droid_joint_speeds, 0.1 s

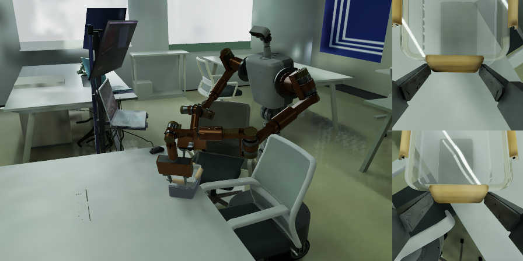R joints 157 -107 -110 -61 21 81 -10, 487 134 101, 28 43 -86, 84 -54 0, 64. L joints 13 65 -36 -47 -88 89 94, 614 330 103, -21 -33 -92, -84 54 0, 64. Camera 1032 1743 896, -32 -88 -34, -94 34 0

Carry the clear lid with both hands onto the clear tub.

[0.07, 0.05, -0.18, 0.04, 0.13, -0.04, 0.16, 0.31, 0.00, 0.01, -0.01, 0.05, 0.00, 0.02, 0.06, 0.32]
